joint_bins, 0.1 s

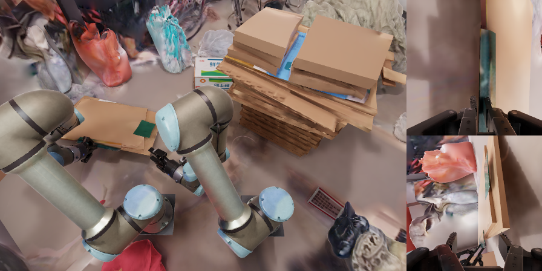R joints 128 -41 134 -87 74 102, 299 278 137, 58 81 -11, -24 4 -97, 60. L joints 137 -48 104 11 121 -38, 344 582 116, 61 -11 -79, 77 -15 62, 12. Camera -181 31 1202, 49 -1 -87, 1 -100 1

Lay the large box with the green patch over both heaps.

128 136 125 123 128 128 176 128 128 128 128 128 128 0
